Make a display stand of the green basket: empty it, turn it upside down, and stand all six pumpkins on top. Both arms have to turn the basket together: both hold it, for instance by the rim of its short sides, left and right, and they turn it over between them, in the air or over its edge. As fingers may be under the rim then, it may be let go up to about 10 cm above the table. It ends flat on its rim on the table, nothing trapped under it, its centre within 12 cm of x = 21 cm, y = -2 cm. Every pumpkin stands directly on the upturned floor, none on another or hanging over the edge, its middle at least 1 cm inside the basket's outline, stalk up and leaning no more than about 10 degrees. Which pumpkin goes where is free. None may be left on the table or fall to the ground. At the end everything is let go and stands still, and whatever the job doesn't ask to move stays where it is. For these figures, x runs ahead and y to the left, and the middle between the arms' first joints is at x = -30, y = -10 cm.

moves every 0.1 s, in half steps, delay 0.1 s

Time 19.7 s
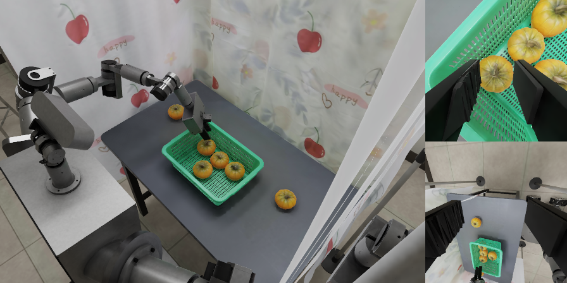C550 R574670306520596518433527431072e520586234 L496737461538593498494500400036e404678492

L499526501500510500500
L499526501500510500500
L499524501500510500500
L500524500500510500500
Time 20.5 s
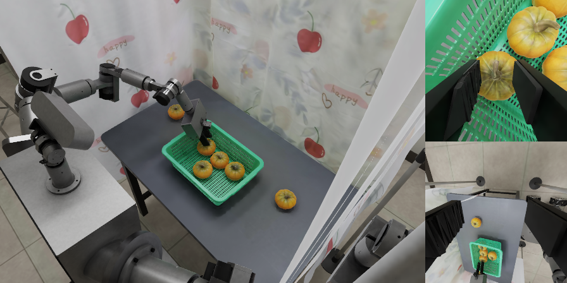C550 R574670306520596518433527431072e520586234 L496748461538592493481500402035e401682492

L499504499501500501465
L500500500500500500491
hold
hold
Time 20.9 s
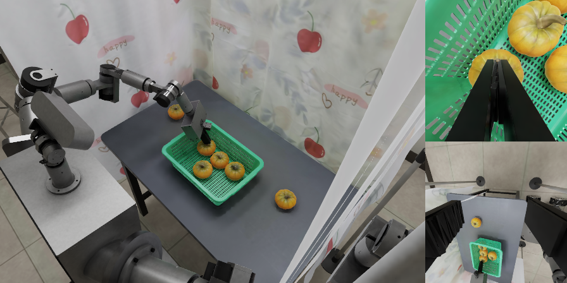C550 R574670306520596518433527431072e520586234 L496749461537593493481501402001e402682492

hold
L500462500
L500424500
L504406501
L504406501
L503406500
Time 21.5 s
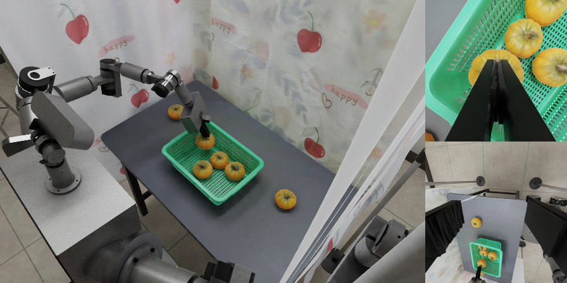C550 R574670306520596518433527431072e520586234 L495735461536593493481500402001e403676493

L503408500
L503446500
L503482500
hold
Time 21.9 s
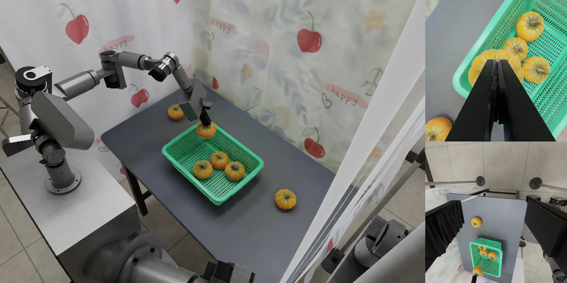C550 R574670306520596518433527431072e520586234 L496720461538592493481501402001e405669494

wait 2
L506498508499498499500e500504500
L523492534498492493500e499518496
L539486566501482487500e496534493
L543490600501474484500e494550489
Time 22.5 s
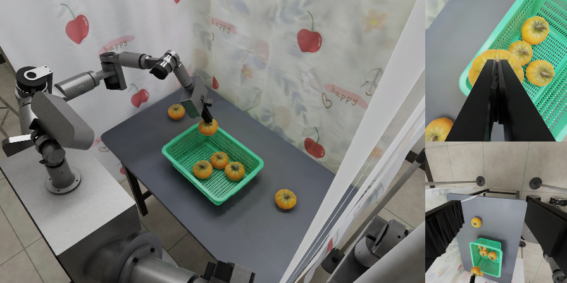C550 R574670306520596518433527431072e520586234 L499719467541591495486501401001e405672494

L532506628500466486500e490562485
L507530648497460492500e484568482
L477558656496456499500e481572476
L448586652494456506500e478572474
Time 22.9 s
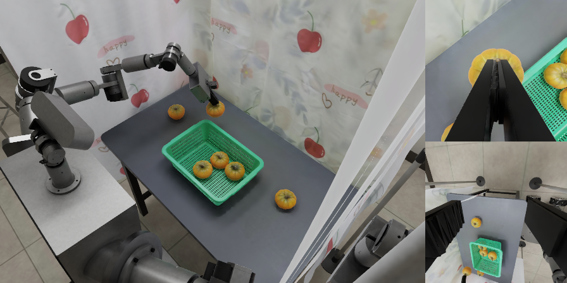C550 R574670306520596518433527431072e520586234 L504722495548587507512502401001e402684490

L423606632493458513500e475566474
L414608603492464514500e477556475
L422592569493474513500e481544479
L448560536496486510500e487526488
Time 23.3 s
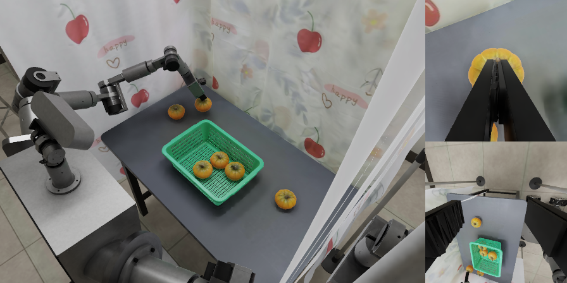C550 R574670306520596518433527431072e520586234 L489742522538591516540500408001e398697486

L480524512499496504500e496510496
L496504501
hold
hold
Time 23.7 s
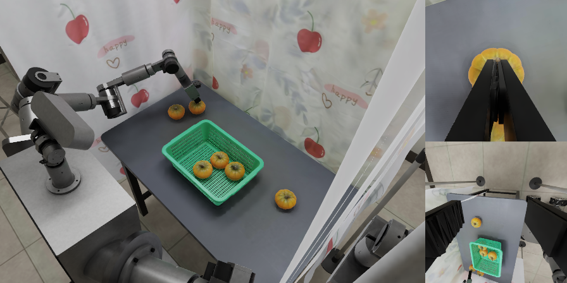C550 R574670306520596518433527431072e520586234 L484748525533593516543500410001e397700484

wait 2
L500510500
L500520500
L501514499500500500530
L500504500500500500530
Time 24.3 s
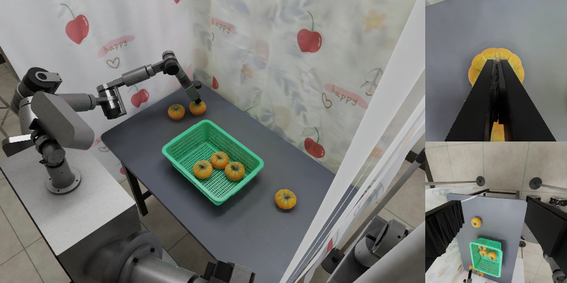C550 R574670306520596518433527431072e520586234 L484749525534593516543500410010e397700484

L500500500500500500512
hold
hold
hold
L501464487500500500516
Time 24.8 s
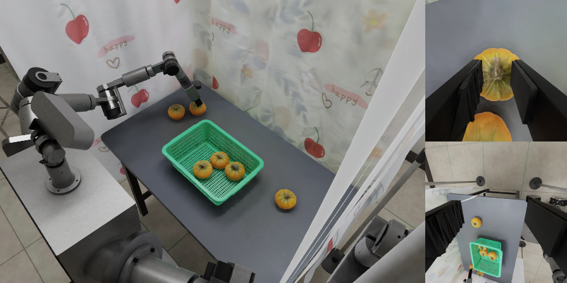C550 R574670306520596518433527431072e520586234 L484749525534593516543500410030e397700484

L502426474500500500516
L509424450
L510436432
L508466457
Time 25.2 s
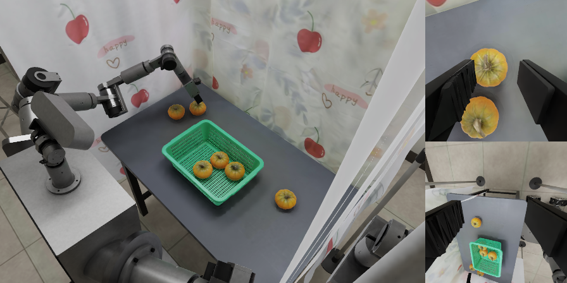C550 R574670306520596518433527431072e520586234 L484738517533593516544500410046e398699484

L504490490
hold
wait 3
L505500489e503500497
L520498453e513502490
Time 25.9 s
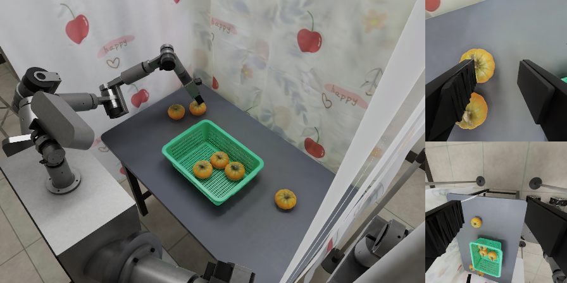C550 R574670306520596518433527431072e520586234 L486734513534593516543500410046e400699483

L535498409500504500500e525504480
L544498365499508501500e536506471
L544498334499508501500e543504464
L538496314500510500500e546504458
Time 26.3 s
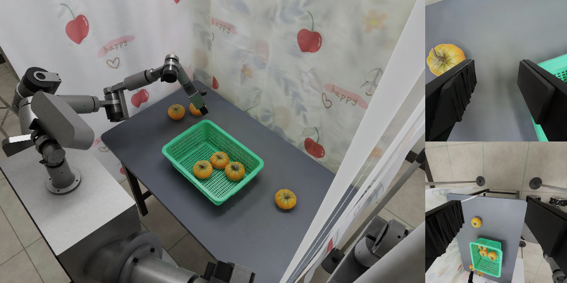C550 R574670306520596518433527431072e520586234 L492734492533593515542500409046e405700479

L522498304501512499500e547504454
L506500309501512499500e544502454
L491502325500512500500e542500454
L483500353500510500500e535500458
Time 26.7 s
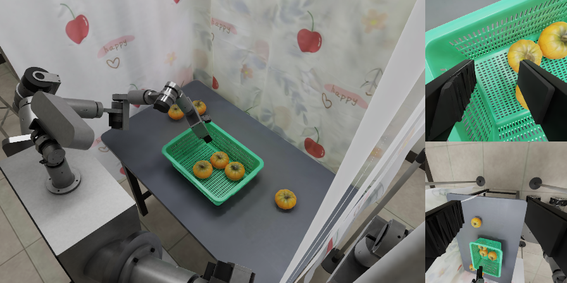C550 R574670306520596518433527431072e520586234 L495734452535593513536499407046e414700470

L481500390501508499500e526500467
L488500435501506499500e514500480
L494502475e506500491
L499500496
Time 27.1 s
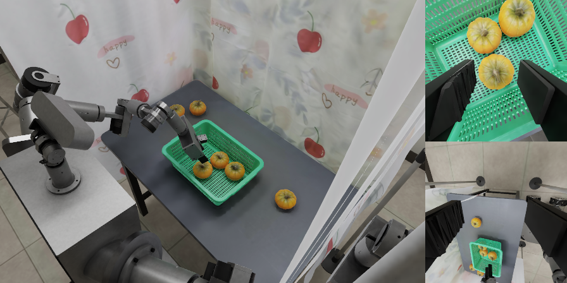C550 R574670306520596518433527431072e520586234 L492735432536593511530500405046e419701464

hold
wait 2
L499510499500496500491
L496520499500492500491
L496524499500490500495
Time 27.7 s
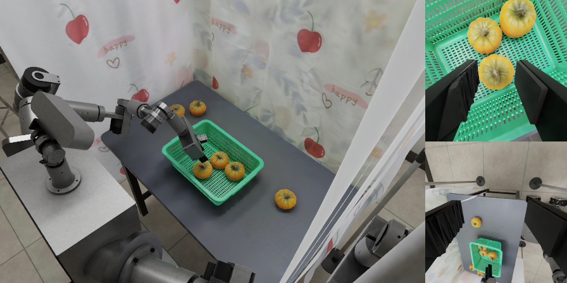C550 R574670306520596518433527431072e520586234 L492735432536593512533500405039e418701464

L496526499500490500500
L496526499500490500500
L496524499501490501500
L497524497501490501500
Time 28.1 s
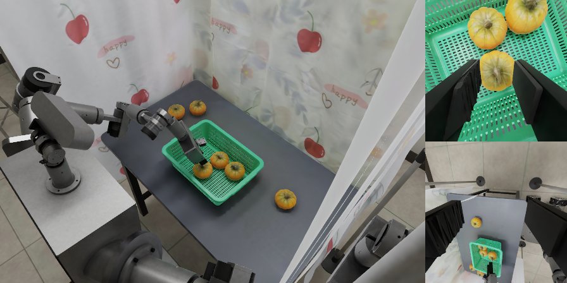C550 R574670306520596518433527431072e520586234 L491740432535593515540500408035e417704462

L497524497500490500500
L497526500499490501500
L499526499499490501500
L499524499
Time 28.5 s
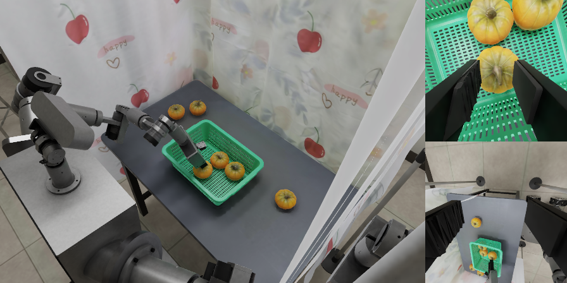C550 R574670306520596518433527431072e520586234 L491745432533593517547500412035e416706460

L499524499
L500514500500500500465
L500504500500500500465e500494508
L500500500500500500491e502494507
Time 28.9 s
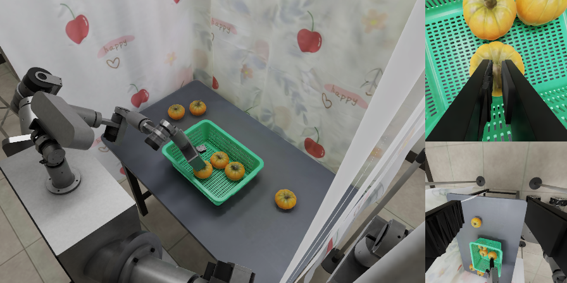C550 R574670306520596518433527431072e520586234 L491749431533593518548500412007e415707459

hold
hold
hold
L497462514
L492422528
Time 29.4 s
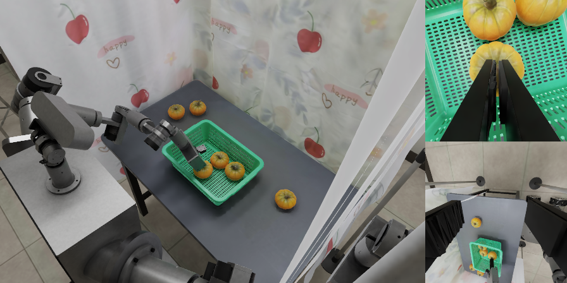C550 R574670306520596518433527431072e520586234 L490748432532593518548500412003e415706461

L492418554
L487434571
L485440582
L483440584
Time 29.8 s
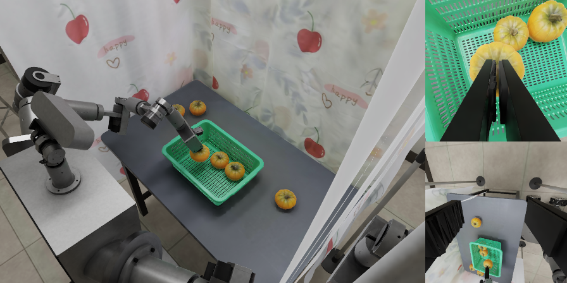C550 R574670306520596518433527431072e520586234 L488734444532593518548500412003e415700468

L483440584
L483440581
L483440581
L482440582
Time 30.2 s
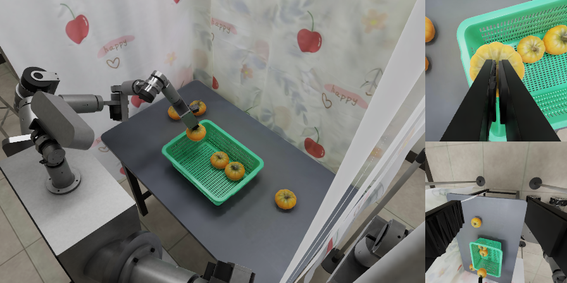C550 R574670306520596518433527431072e520586234 L484721461532593518548500412003e412694478

L483438584
L483440584
L482440582
L482440582
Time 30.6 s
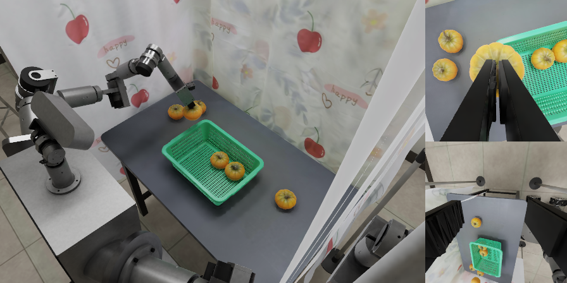C550 R574670306520596518433527431072e520586234 L480709478532593518548500412003e408686486

L490464548
L499488513
hold
hold
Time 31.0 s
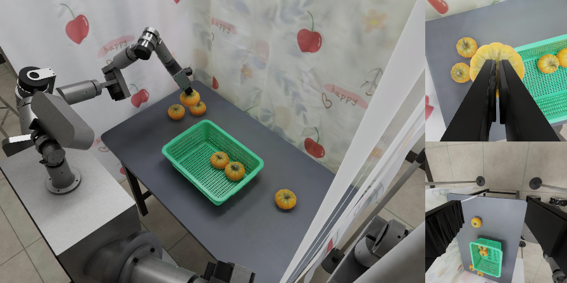C550 R574670306520596518433527431072e520586234 L478702487533593518549500413003e405682490

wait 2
L503518506499494499498e496514496
L512568520497482497498e484548485
L511628535496468499498e470582468
L494670544496462501498e455604454
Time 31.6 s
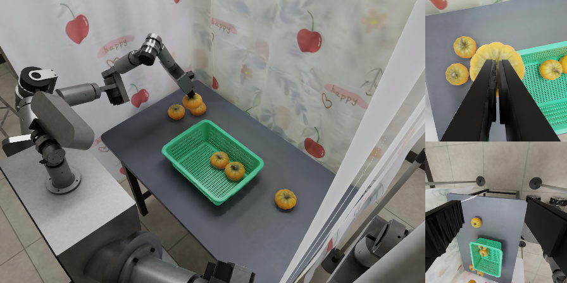C550 R574670306520596518433527431072e520586234 L480711490533592520556498417003e403688488

L472682543500462503498e445604447
L460662533503468506498e445586450
L465606519503482506498e464552465
L483544506500494503498e484522485
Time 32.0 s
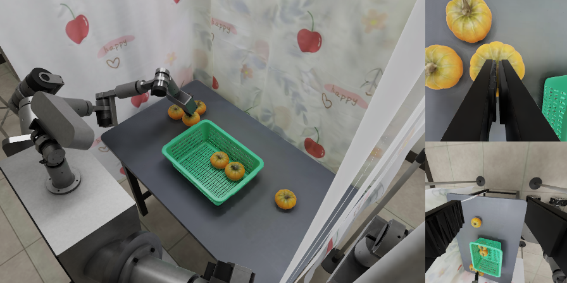C550 R574670306520596518433527431072e520586234 L476745498525593528575500434003e394706479

L497508500
hold
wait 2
L500510500
L500520500
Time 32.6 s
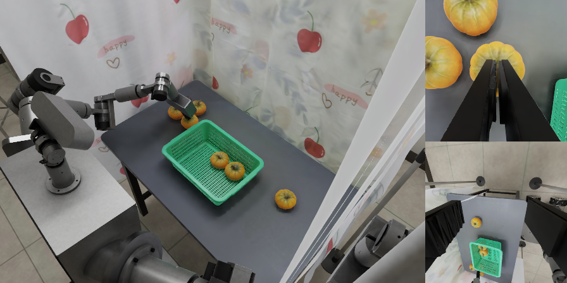C550 R574670306520596518433527431072e520586234 L475748499525593528576500435003e392709477

L499514501500500500528
L499504501500500500528
L500500500500500500512
hold
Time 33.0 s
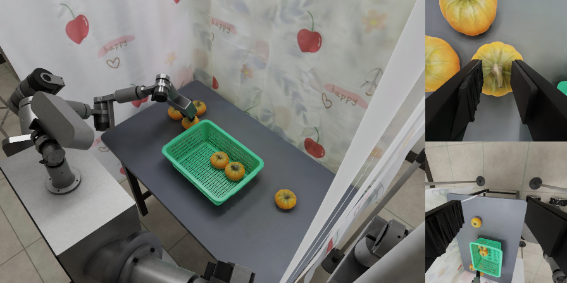C550 R574670306520596518433527431072e520586234 L475750499525593528576499435031e392709477

hold
hold
L500454500500500500516
L500410500500500500516
L507388501
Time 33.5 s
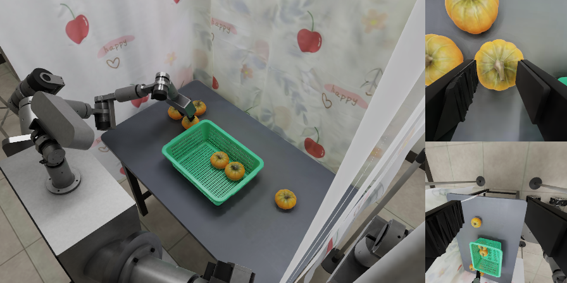C550 R574670306520596518433527431072e520586234 L474745498523593528576500435044e393708478

L504390501
L504434501
L504480501
hold
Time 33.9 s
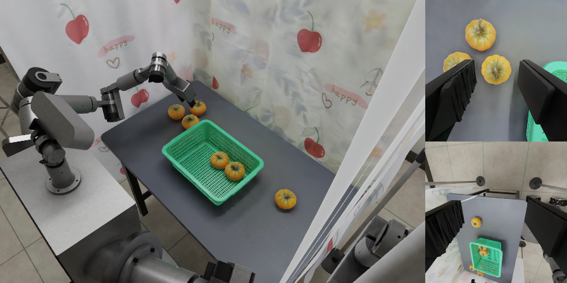C550 R574670306520596518433527431072e520586234 L475726499526592528576499435046e400701481

hold
L514502486500508500500e507496498
L553506448500532500500e524488495
L593512398500560503500e542476491
L613514356500578503500e556466488
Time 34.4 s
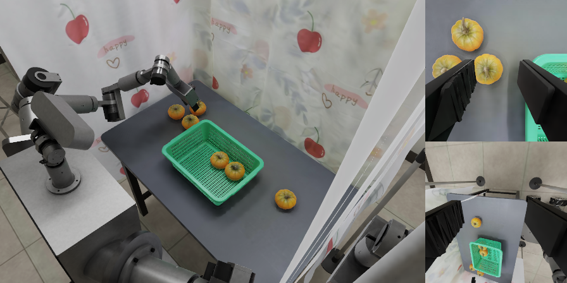C550 R574670306520596518433527431072e520586234 L482728491529593524564500423046e403699480

L613518334500584500500e561462483
L595520333500582500500e559460482
L571520349500572500500e552462481
L547516382501556499500e542468482
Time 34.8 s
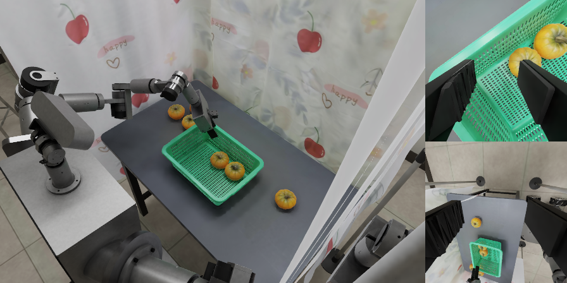C550 R574670306520596518433527431072e520586234 L504733457537593503508500400046e414692477

L526510427501532499500e525480488
L509502473500512500500e510490496
hold
hold
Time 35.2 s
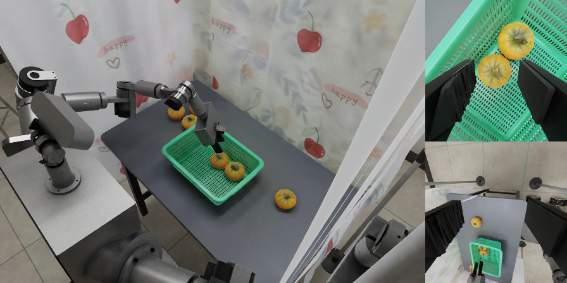C550 R574670306520596518433527431072e520586234 L509734443537593495487500401046e420688475

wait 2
L499510501500488500491
L497522503500476500491
L499524501500474500495
L496526499500474500500
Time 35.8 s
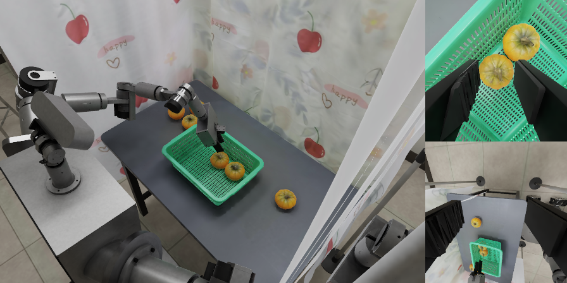C550 R574670306520596518433527431072e520586234 L509736445538593499499499400037e420689474

L496524499500474500500
L496526499500474500500
L499526499500474500500
L499526499501476501500
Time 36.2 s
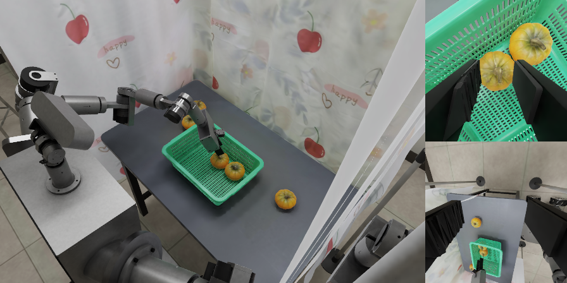C550 R574670306520596518433527431072e520586234 L509741444538592506519499402035e420693470

L499524499501474501500
L499524499500474500500
L499524499500486500500
L500524500500494500500
